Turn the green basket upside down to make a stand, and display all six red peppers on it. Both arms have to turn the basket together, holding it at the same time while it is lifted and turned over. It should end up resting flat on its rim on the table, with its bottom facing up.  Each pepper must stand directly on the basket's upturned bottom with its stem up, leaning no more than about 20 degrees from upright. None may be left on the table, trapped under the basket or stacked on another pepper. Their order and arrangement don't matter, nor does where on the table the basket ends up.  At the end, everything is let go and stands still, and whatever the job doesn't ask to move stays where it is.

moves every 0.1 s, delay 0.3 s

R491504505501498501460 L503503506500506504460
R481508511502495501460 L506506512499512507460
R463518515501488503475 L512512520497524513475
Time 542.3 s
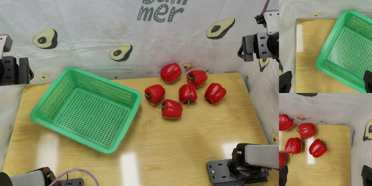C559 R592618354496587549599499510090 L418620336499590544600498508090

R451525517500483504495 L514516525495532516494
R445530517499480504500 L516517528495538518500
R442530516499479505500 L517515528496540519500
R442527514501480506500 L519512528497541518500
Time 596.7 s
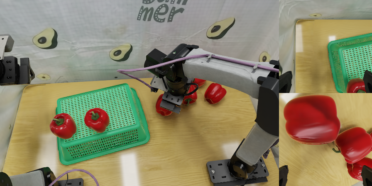C559 R541666342520597512549479585089 L418620336499590544600498507089

R488495496490550508500
R488495497491550507500
R488496501492550506500
R489496503492550505500
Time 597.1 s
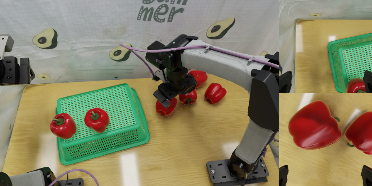C559 R538665341512599498583491555089 L418620336499590544600498507089

R489498508493551505500
R490499511494551504500
R490502514495548504500
R489504518497545504500
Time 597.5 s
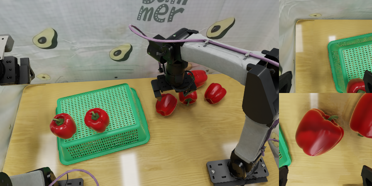C559 R534665342504599489599497512089 L418620336499590544600498507089

R492511514498533503500
R495516508497521502500
R497513503497512502500
R499510500497507501500
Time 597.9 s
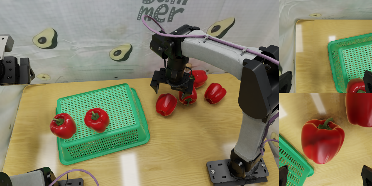C559 R533666346497599486595499469089 L418620336499590544600498507089

R500505500497505501500
R500503500498504501500
R501503499497503501500
R501503499497503501500
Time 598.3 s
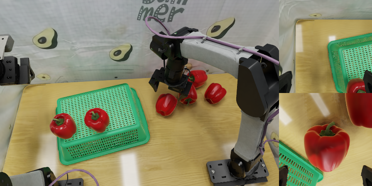C559 R532669347495599487591499458089 L418620336499590544600498507089

R501503499497502501500
R500503499
R500501499
hold
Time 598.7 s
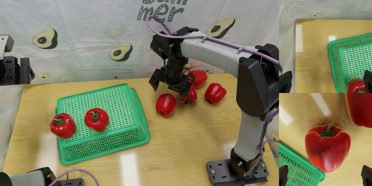C559 R532669348494599486590500456089 L418620336499590544600498507089

hold
hold
R498509503503499501500
R496519506506498502500
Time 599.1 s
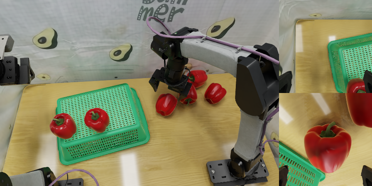C559 R531670347493599485589499455089 L418620336499590544600498507089

R495532504506498502500
R493537504506498502500
R494533504505498501500
R494530503503498501500
R495521501502498500500
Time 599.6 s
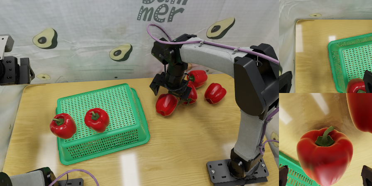C559 R532677346493599485589499455089 L418620336499590544600498507089

R497515499502498499500
R497508499
R497504500
R497502501
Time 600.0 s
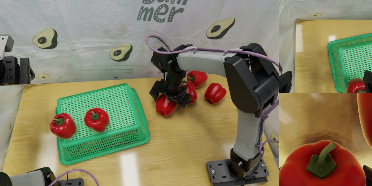C559 R533686346493599484590499456089 L418620336499590544600498507089

R498502501
R498501501
R498501500
R499501500
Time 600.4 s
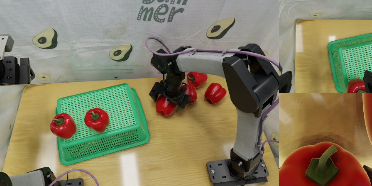C559 R532687345493599485590499456089 L418620336499590544600498507089

hold
hold
hold
hold
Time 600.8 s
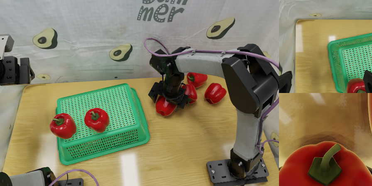C559 R532688345494599486590499457089 L418620336499590544600498507089

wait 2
R500500500499500500495
R500501500499500500495
R500501500499500500493
R500500500500500501493
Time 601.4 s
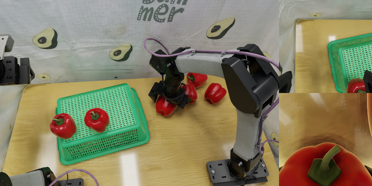C559 R532688345494599486590499457088 L418620336499590544600498507089

R499489499499500501493
R499478498499499501493
R487456501500490505493
R473435505502482510493
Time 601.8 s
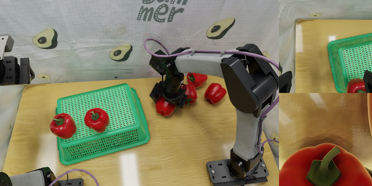C559 R532688345495599486590499457079 L418620336499590544600498507089

R454424510506472518493
R444423507508464522493
R439429504511461525495
R435436504514460526506
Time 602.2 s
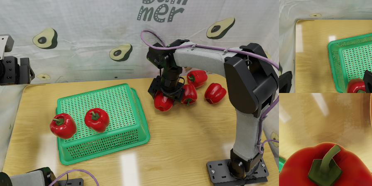C559 R527678348492599487594503465074 L418620336499590544600498507089

R431448506516461528500
R427457509519461529500
R423466513521463532500
R418468517525464535500
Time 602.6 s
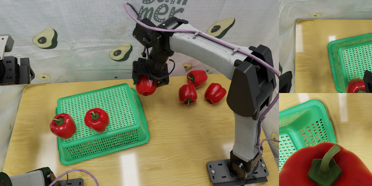C559 R507656352471596494596529501073 L418620336499590544600498507089

R416472518527465538500
R415473518530466540500
R418475514531467540500
R422477509532468540500
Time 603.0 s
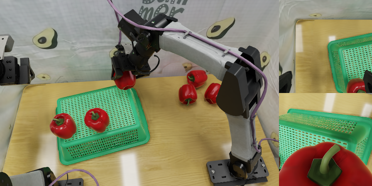C559 R487650353449586495579549537073 L418620336499590544600498507089

R430480500532468539500
R436481494532468538500
R442477486533468538500
R446472481534469538500
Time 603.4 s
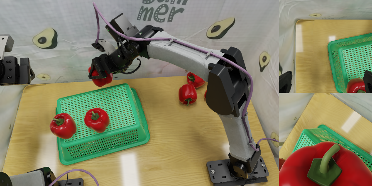C559 R466649356426567494546558567073 L418620336499590544600498507089

R452469474535469538500
R457468469535470538500
R464472466534472537500
R469476464533473535500
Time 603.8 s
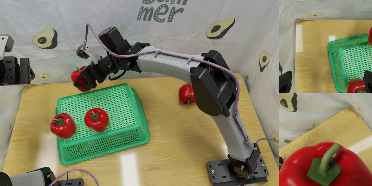C559 R450651352413546485510548587073 L418620336499590544600498507089

R477488467528478530500
R483499471524482526500
R491508480516488519500
R495514488510492512500
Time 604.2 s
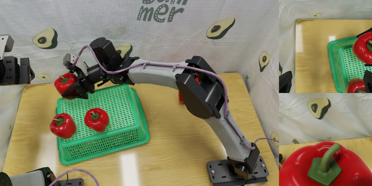C559 R439649342408526471476523595073 L418620336499590544600498507089

R498510494507495508500
R499504496505496507500
R500501497504497505500
R500501497504497505500
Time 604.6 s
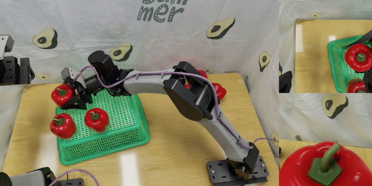C559 R436656336409519464465510593073 L418620336499590544600498507089

R500500497503497504500
R500500497503497504500
R500500497503497504500
R500500497503497504500
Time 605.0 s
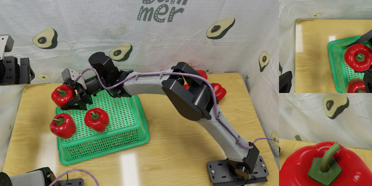C559 R436656336409517464464508593073 L418620336499590544600498507089

R500500497503497503500
R501500498502498502500
hold
hold
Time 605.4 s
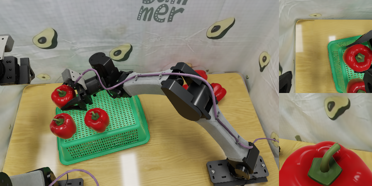C559 R436656335409516463463506593073 L418620336499590544600498507089

hold
hold
hold
R500500501499500499518
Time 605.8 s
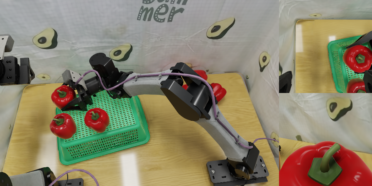C559 R436656335409515461462504592073 L418620336499590544600498507089

R500499501499500499518
R500499501500501499511
R499497501
R502495502
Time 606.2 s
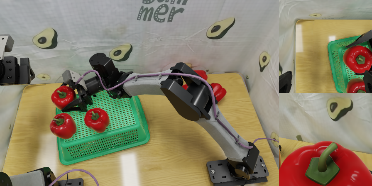C559 R436657335409515461461504592084 L418620336499590544600498507089

R504492503500500500500
R512487507498501497500
R520480510496502495500
R532466520487508486500
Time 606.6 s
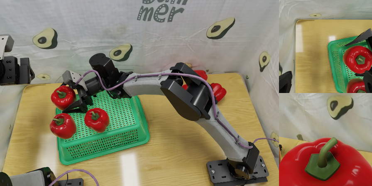C559 R436657335409516461461505592089 L418620336499590544600498507089

R540446530481515480500
R543433535480523478500
R545434536480529476500
R550451533482532475500
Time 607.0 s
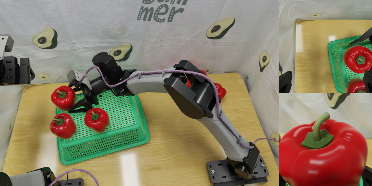C559 R442659338411524462465518592089 L418620336499590544600498507089

R557467532483535474500
R569485527485536474500
R580496526487538474500
R588506520489538474500
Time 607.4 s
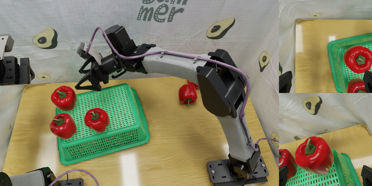C559 R455642349410539480496538592089 L418620336499590544600498507089

R590509516491537475500
R590512509493536477500
R589514506494535478500
R589515502496535478500
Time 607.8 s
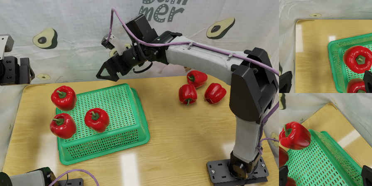C559 R478643357421561503537544581089 L418620336499590544600498507089

R588515500497534479500
R588517497499535479500
R589517496500537479500
R588517496502539480500
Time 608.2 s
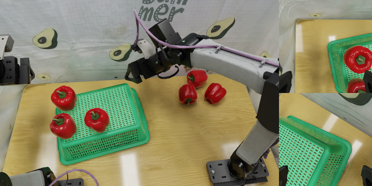C559 R504651358442579521571536561089 L418620336499590544600498507089

R588516497504541480500
R583516497507540481500
R579516497509539483500
R558518497508528487500
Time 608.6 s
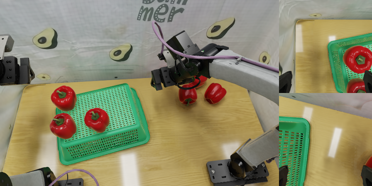C559 R530660355469589533592520533089 L418620336499590544600498507089

R540518499506518491500
R520506504506510496500
R511496508507507499500
R506491509507505500500
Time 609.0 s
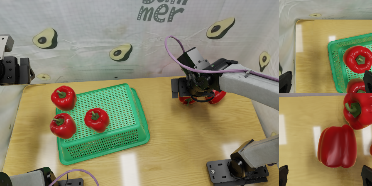C559 R551670352497592538600502504089 L418620336499590544600498507089

R506491508506505500500
R507492506505505499500
R507492505504504499500
R506492504504503499500
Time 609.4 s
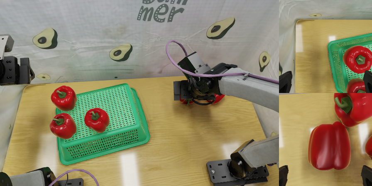C559 R553673352500592540600500500089 L418620336499590544600498507089

R504493503503502500500
R502495502
hold
hold
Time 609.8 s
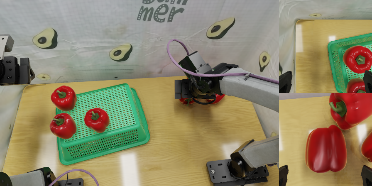C559 R555672353502591542600499497089 L418620336499590544600498507089

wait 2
R495507508503500502500
R491514516505499503500
R493528519505499503500
R495540518503499501500
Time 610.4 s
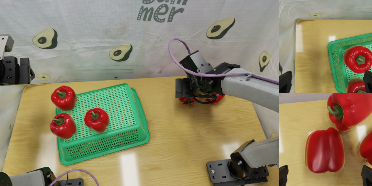C559 R555671353502590544600500496089 L418620336499590544600498507089

R498540513500499500500
R498534510500498500500
R498524507499498500500
R499520502498498499500
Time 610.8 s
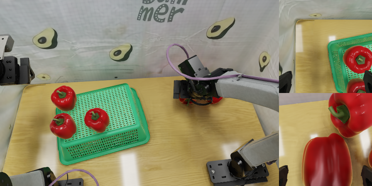C559 R555680357502589546600501495089 L418620336499590544600498507089

R498514500498497499500
R499510498498497499500
R499507498498497500500
R499506498498497500500
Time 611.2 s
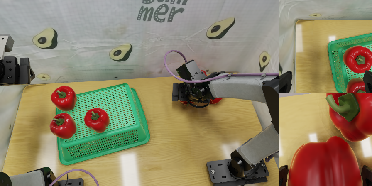C559 R555687359503589545600500493089 L418620336499590544600498507089

R499506497498497499500
R498506497498497499500
R498506497498497500500
R498505497
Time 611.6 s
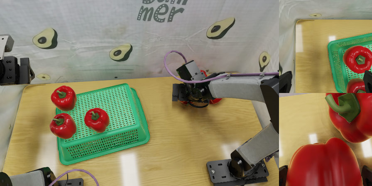C559 R555688359503589545600500493089 L418620336499590544600498507089

R498502498
hold
hold
hold
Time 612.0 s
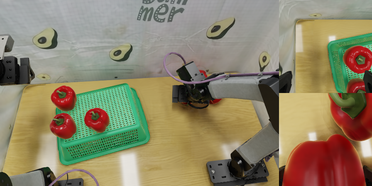C559 R555689358502590544600500496089 L418620336499590544600498507089

hold
R500500501500501500495
R500500501500501500495
R500500501500501500493
R500500502500501500493
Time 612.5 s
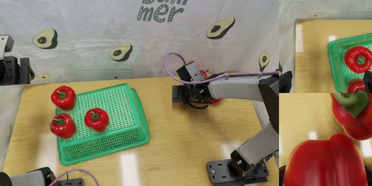C559 R555689358502590543600500496088 L418620336499590544600498507089

R500490499499501500493
R500482495497501500493
R487469479486505507493
R474459465476509515493
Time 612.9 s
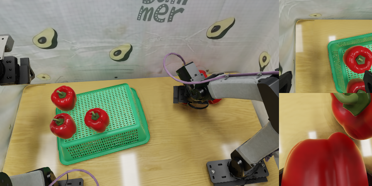C559 R555690358502590543600499496079 L418620336499590544600498507089

R458459452467514522493
R451468439460518525493
R449474434456519523493
R449475437454520521493
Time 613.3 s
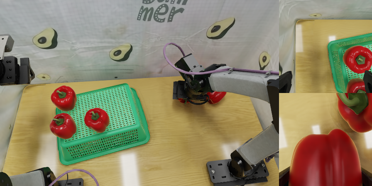C559 R550681355496595532599507492071 L418620336499590544600498507089

R447469444455519520506
R446462449456520520500
R444455453456519519500
R442451456455518518500
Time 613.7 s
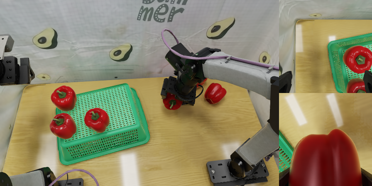C559 R533672342476597500593523471069 L418620336499590544600498507089

R441450460454516517500
R440449462453515516500
R441455466455512514500
R442460470456510512500
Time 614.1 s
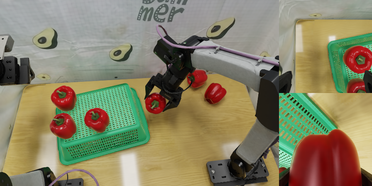C559 R515660332455585471581525448069 L418620336499590544600498507089

R453480476465506509500
R463497482472504507500
R479510487482502504500
R490516491489500502500
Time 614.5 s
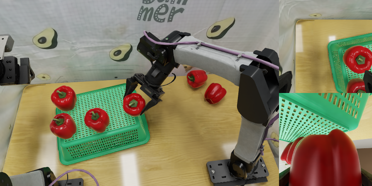C559 R497650325441563449572512432069 L418620336499590544600498507089

R499514490492500500500
R501511490493499499500
R501504490494499499500
R501502491494499499500
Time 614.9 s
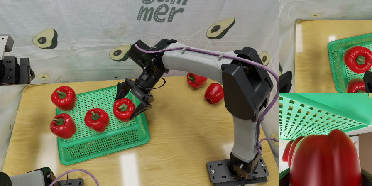C559 R491654322439554442570504429069 L418620336499590544600498507089

R502502491494499499500
R502502491494499499500
R502502491494499499500
R502502491494500499500
R502502491495500499500
R501502493496500498500
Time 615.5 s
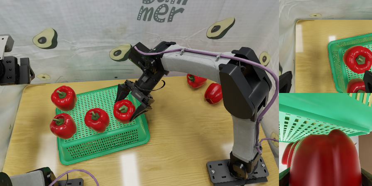C559 R490655322438553441570504429069 L418620336499590544600498507089

R501501496
R501501497
R502502498
R502502499
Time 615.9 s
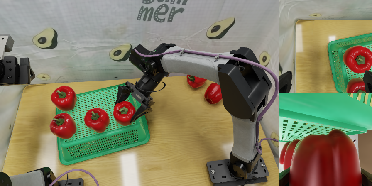C559 R491656320438550439571501429069 L418620336499590544600498507089

R502501500
hold
hold
hold
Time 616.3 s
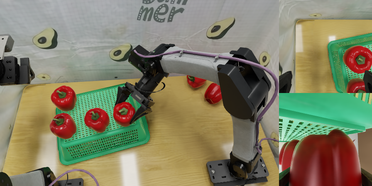C559 R491656320439550439571500429069 L418620336499590544600498507089

hold
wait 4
R500500501501500500522
R500500500501500500522
R499498500501500501513
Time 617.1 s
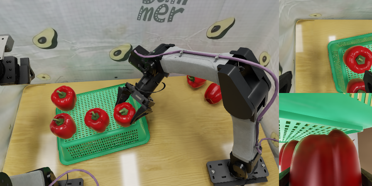C559 R491656320439550438571499429069 L418620336499590544600498507089

R498495499
R499492499
R501489500499499502500
R510481502501497502500
